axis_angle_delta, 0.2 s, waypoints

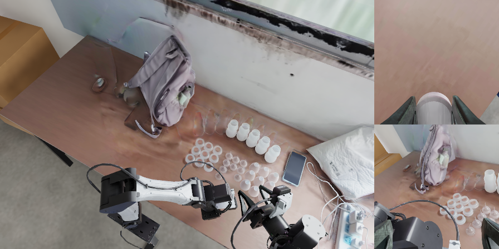R 222 -117 348, 57 79 -23, 72 -61 -34, 78. L 190 -39 73, 16 -31 -94, -80 -60 7, 33. Camera -56 -54 1078, 45 26 -85, 50 -87 0

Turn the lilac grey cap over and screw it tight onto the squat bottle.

right position: -0.8 1.4 0.2; rotation: 0.69 -0.18 0.70 6.2; gripper: 7.7
left position: 0.4 1.3 5.3; rotation: -0.77 0.24 0.59 11.5; gripper: 0.0
